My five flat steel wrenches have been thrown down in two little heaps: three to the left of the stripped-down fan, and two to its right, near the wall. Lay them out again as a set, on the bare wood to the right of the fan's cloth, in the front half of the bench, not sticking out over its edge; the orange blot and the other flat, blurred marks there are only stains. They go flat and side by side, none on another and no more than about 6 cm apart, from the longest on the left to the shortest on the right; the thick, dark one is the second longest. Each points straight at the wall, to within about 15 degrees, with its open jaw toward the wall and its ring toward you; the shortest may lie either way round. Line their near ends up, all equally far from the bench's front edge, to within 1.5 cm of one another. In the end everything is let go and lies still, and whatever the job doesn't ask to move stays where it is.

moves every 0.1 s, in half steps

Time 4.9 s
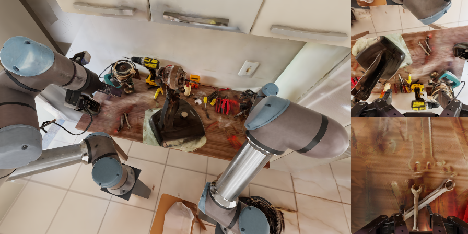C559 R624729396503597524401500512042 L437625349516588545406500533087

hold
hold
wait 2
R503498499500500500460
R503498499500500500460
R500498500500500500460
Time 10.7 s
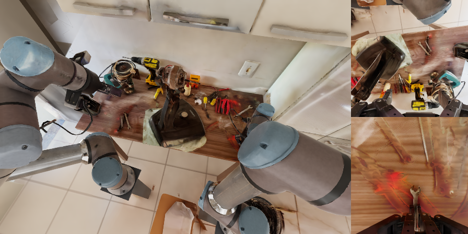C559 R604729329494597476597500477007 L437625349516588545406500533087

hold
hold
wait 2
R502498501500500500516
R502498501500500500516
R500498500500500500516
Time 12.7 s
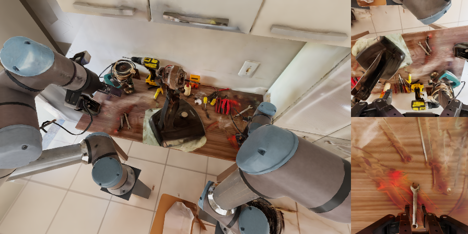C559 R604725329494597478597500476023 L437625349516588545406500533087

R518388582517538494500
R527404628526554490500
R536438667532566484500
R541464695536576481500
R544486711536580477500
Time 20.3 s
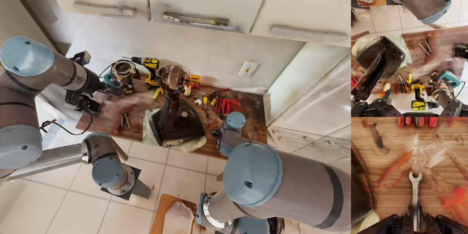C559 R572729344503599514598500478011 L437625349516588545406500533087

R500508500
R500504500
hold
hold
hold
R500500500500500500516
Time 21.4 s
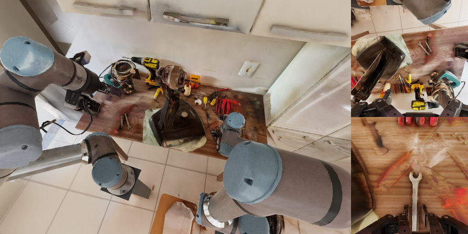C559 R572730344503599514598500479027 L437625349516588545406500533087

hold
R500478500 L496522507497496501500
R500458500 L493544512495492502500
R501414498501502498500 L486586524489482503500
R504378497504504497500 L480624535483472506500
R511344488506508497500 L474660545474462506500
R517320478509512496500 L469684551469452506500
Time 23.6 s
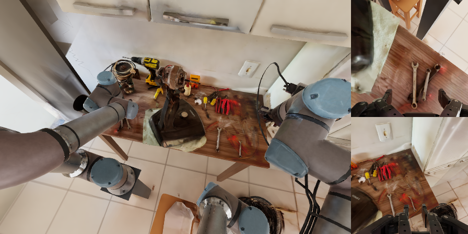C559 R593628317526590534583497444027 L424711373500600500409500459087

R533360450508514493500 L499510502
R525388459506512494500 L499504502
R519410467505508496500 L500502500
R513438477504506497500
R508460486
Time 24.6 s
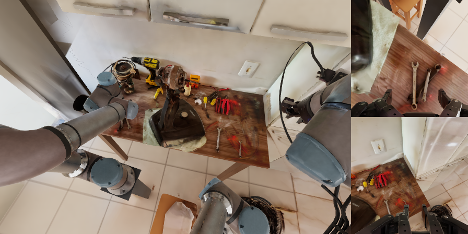C559 R597610311531588535579497438027 L423712373500600500409500459087

hold
hold
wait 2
L502524492500500500460
L503548483500502500460
L505570480500502500460
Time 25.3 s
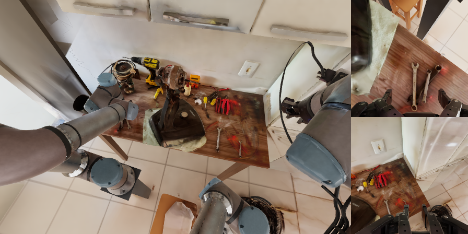C559 R597609310531588535579497438027 L424714372500600500409500459081

L504586477
L503584483500502500460
L501578487500502500464
L499564493500502500476
L500552496500500500476
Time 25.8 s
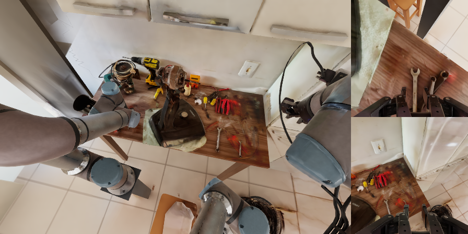C559 R597610311531588535579497438027 L424725370500600500408500460030

L499540497500500500488
L501532498
L500526500
L500520500
L500514500
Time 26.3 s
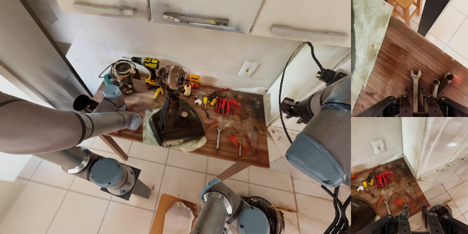C559 R597610311531588535579497438027 L424730370500600500408500460023

L498510499
L498506499
hold
hold
hold
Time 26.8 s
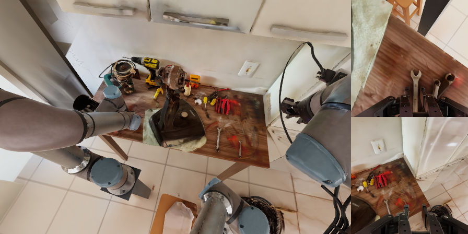C559 R597610311531588535579497438027 L424731370500600500408500460023

hold
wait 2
L500498500500500500477
L502498501500500500477
L502498501500500500477
hold
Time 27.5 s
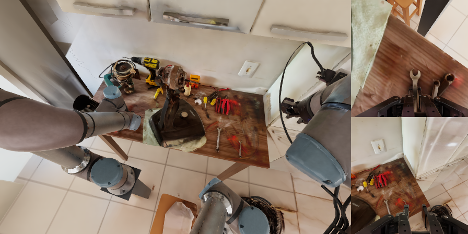C559 R597610311531588535579497438027 L424731370500600500408500460009

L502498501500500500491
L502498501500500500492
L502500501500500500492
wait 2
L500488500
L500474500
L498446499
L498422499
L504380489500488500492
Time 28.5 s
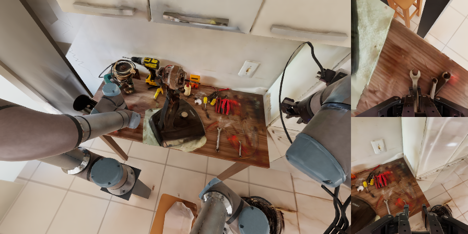C559 R597610311531588535579497438027 L424725370500600500409500460009

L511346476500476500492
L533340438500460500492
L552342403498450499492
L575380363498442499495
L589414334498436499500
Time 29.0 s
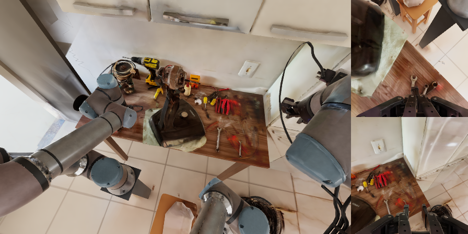C559 R597610311531588535579497438027 L430703360501600500419500442000

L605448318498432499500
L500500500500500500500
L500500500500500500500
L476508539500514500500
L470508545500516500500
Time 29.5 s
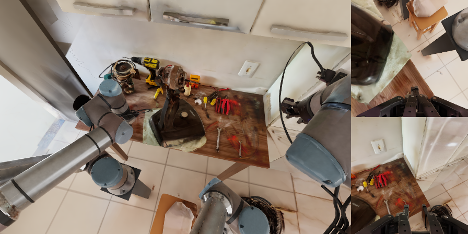C559 R597610311531588535579497438027 L437699349501600499427500431000

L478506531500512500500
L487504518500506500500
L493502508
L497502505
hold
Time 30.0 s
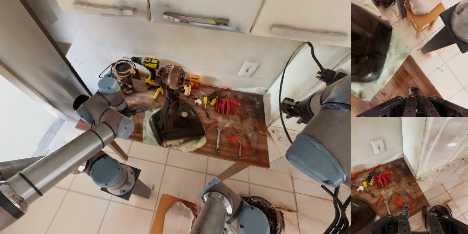C559 R597610311531588535579497438027 L435699352501600499425500434000

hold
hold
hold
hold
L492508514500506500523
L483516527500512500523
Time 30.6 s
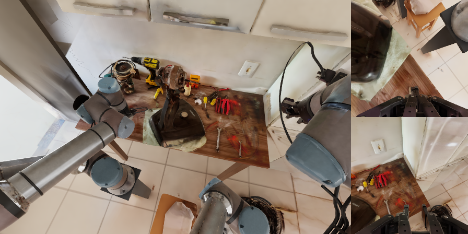C559 R597610311531588535579497438027 L435700353501600499425500434000

L466532557502526501523
L450544580502540501523
L443552594502546501509
L439556601501550503500
L443552592501542503500
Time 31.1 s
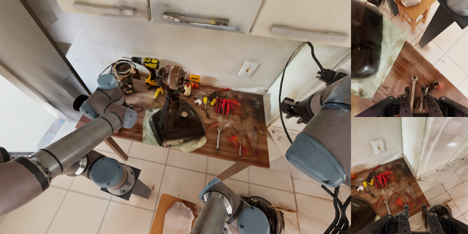C559 R597610311531588535579497438027 L428706364500600500414500450023

L449548582499532502500
L458538566500520500500
L465532554500512500500
L477522537
L485514523
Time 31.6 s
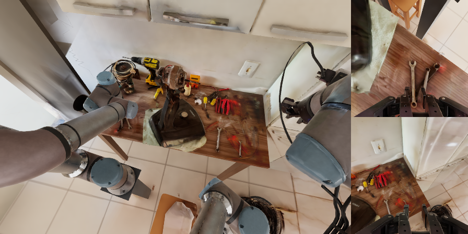C559 R597610311531588535579497438027 L422711374500600500409500460023

L493508512
L496504507
hold
hold
hold
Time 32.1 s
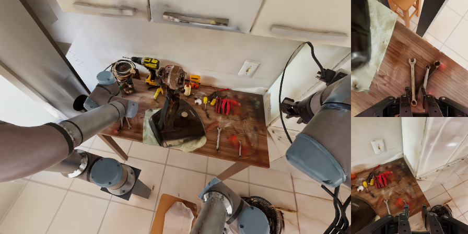C559 R597610311531588535579497438027 L422712375500600500408500460023

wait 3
L507522488500496500500
L513544477
L517566470500492500500
L518582469500490500500
L514582476500492500500
L510576483500494500500
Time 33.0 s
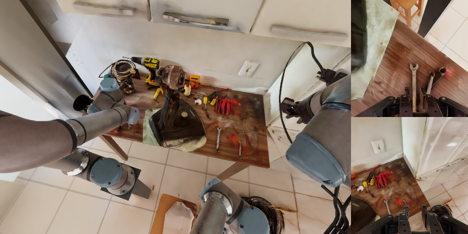C559 R597610311531588535579497438027 L424721372500600500410500457023

L504564489
L502552492
L500542496
L502532497
L501524498
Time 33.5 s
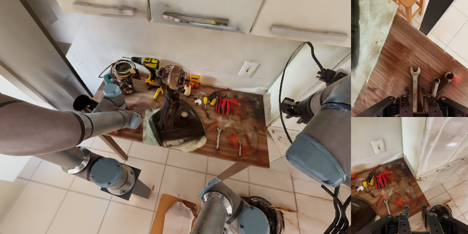C559 R597610311531588535579497438027 L424729371500600501410500456023

L501520498
L501514498
L501510498
L499506497
L499504497
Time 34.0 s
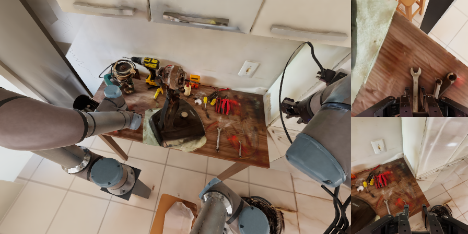C559 R597610311531588535579497438027 L424731371500600501410500456023

hold
hold
hold
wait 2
L502498501500500500477
L502498501500500500477
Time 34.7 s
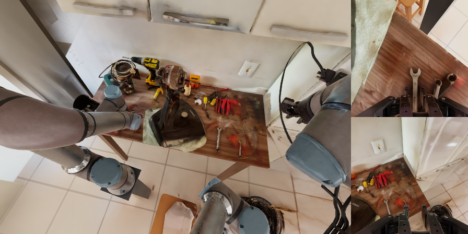C559 R597610311531588535579497438027 L424731371500600500410500456023

L502498501500500500477
hold
L502498501500500500491
L500498500500500500492
L500498500500500500492
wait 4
L500488500
L500476500
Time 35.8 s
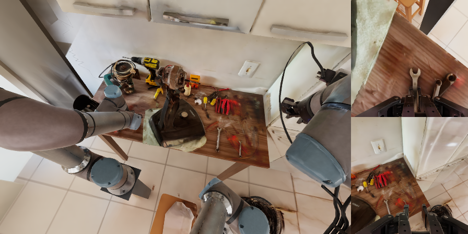C559 R597610311531588535579497438027 L424730371500600500410500456009

L500448500
L500424500
L506382490500486500492
L512346479498474499492
L532338440498460499492
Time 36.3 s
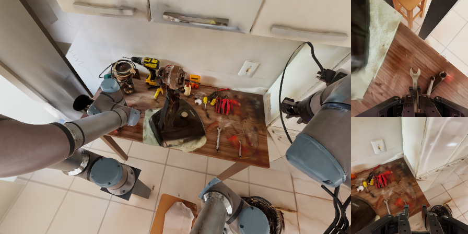C559 R597610311531588535579497438027 L425717370500600500412500452009

L552342403498450499492
L573378362498444499492
L590414333498438499492
L603450317498434499492
L612474309498430499492
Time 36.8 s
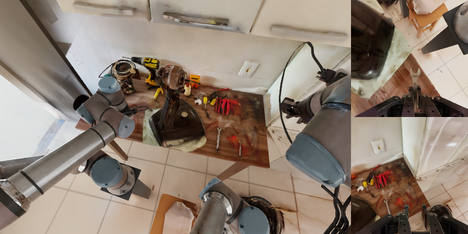C559 R597610311531588535579497438027 L437699350500600499430500428009

L626490316499426497492
L640498324499424497492
L661502341499420497492
L683504351499414497492
L709506365497408496492
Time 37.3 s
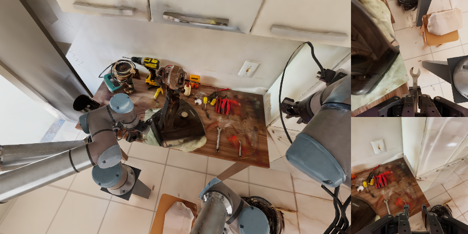C559 R597610311531588535579497438027 L455698329502600500458500409009

L730508377497402496492
L748508390499398497492
L764510398499394497492
L773512415500394496492
L773516427500394496492
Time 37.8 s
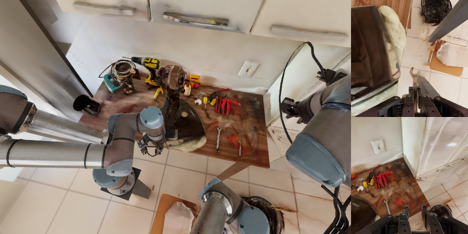C559 R597610311531588535579497438027 L487698316503600500503500400009

L765520450500400496492
L753524470500404496492
L743530497501410498492
L737532516501414498492
L728538539501416498492
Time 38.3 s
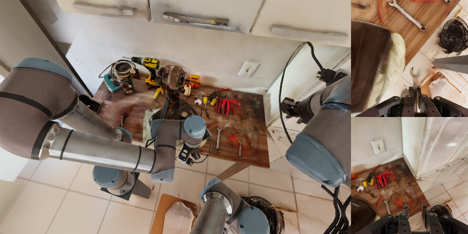C559 R597610311531588535579497438027 L525701312504600503550500413009

L723540557501418498492
L718544573502420497492
L715546582502422497492
L713548590503426499492
L711548594503428499492
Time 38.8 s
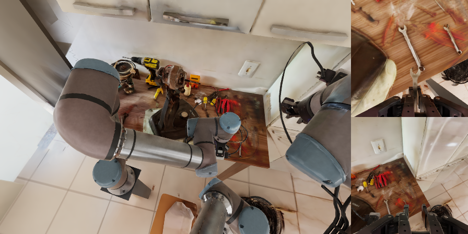C559 R597610311531588535579497438027 L558707322504600505581500441009

L708550595503432499492
L706552595503434499492
L678568584503442499492
L651584571502450501492
L604592552500464500492
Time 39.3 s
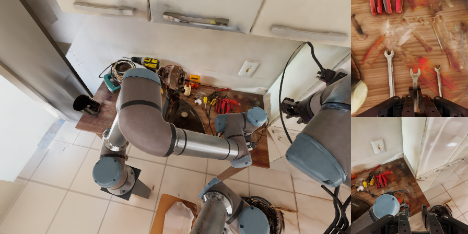C559 R597610311531588535579497438027 L587715335502600507595500470009

L568596534500474500492
L537586521500484500492
L521574512500492500492
L510558506
L505546503
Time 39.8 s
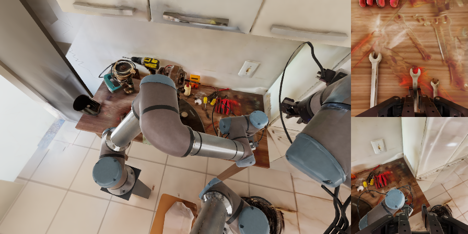C559 R597610311531588535579497438027 L594727338501600507597500478009

L502536501
L499528502
L497522501
L497516501
L497510501
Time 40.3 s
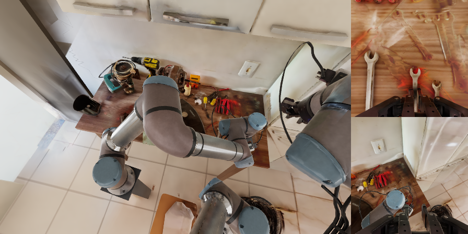C559 R597610311531588535579497438027 L594730338502600507598500478009

L499508502
L499506502
hold
hold
hold
hold
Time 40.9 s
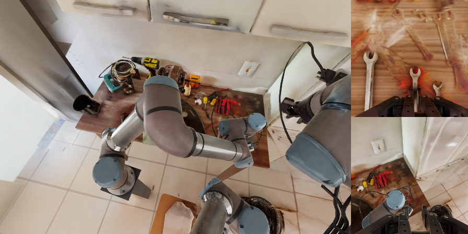C559 R597610311531588535579497438027 L594731338501600507598500478009

L500498500500500500516
L500498500500500500516
L500498500500500500516
L500498500500500500516
L498498499500500500507
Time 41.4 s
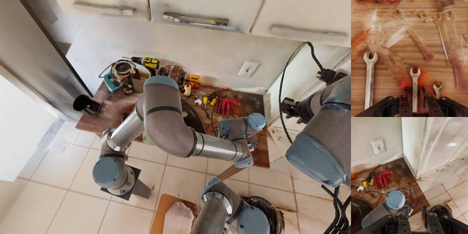C559 R597610311531588535579497438027 L594731338501600507598500478025

L498498499
hold
L500476500
L500452500
L488410493500498500500
L479372488
L434370467498494499500
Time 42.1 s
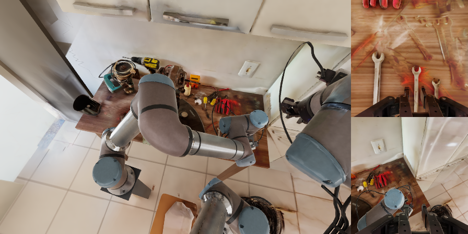C559 R597610311531588535579497438027 L592723338501600507598501479025

L392380448498492499500
L350406432498490499500
L325430420498488499500
L308446413498488499500
L302456411498486499500
